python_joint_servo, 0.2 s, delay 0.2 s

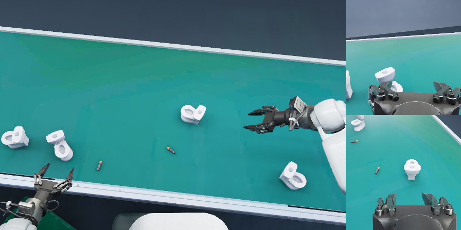R joints 40 10 -74 87 48 -24 -66, 512 -330 240, 27 58 -77, 91 -42 0, 58. L joints 121 -51 -72 -133 -44 23 9, 362 362 175, 87 -16 -46, -20 -98 -4, 89. Camera 62 -19 1262, 42 -3 -91, -2 -100 2
right.servo_j([0.706, 0.170, -1.287, 1.519, 0.836, -0.416, -1.147])
right.gripper.move(0.058)
left.servo_j([2.115, -0.886, -1.249, -2.319, -0.777, 0.406, 0.154])
left.gripper.move(0.089)

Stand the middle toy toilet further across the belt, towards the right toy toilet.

left.servo_j([2.189, -0.533, -1.252, -2.241, -1.154, 0.236, -0.236])
